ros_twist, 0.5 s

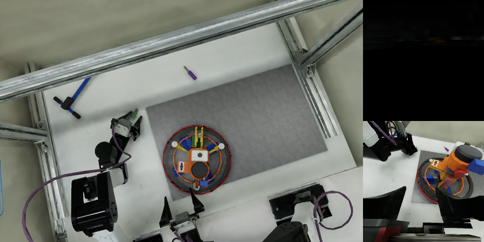R 148 106 83, 99 7 -14, 8 -99 11, 85. L 473 186 24, 77 -63 -10, 63 78 2, 41. Camera 233 70 956, 18 -5 -98, -28 -96 0

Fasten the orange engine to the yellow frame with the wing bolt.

right_twist: {linear: {x: 0.000, y: 0.000, z: 0.000}, angular: {x: 0.00, y: 0.00, z: 0.00}}
right_gripper: {position: 0.086}
left_twist: {linear: {x: 0.005, y: 0.006, z: 0.002}, angular: {x: -0.01, y: -0.01, z: 0.00}}
left_gripper: {position: 0.000}
